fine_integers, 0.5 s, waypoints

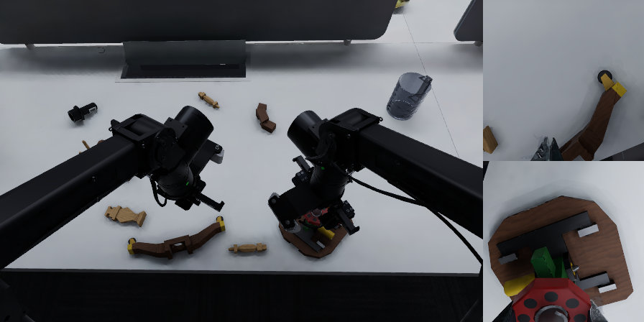R 286 -131 82, -3 2 -100, 89 45 -2, 48. L 309 124 104, 16 -2 -99, -53 -85 -7, 0. Camera 4 4 707, 54 2 -84, -1 -100 -3
28577,-13064,8224,-16339,-26395,-45,4752,30862,12436,10390,-29839,8608,-2514,0

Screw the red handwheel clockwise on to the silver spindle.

28684,-13060,7894,-27097,-15103,-45,268,30867,12430,10390,-29841,8607,-2516,0
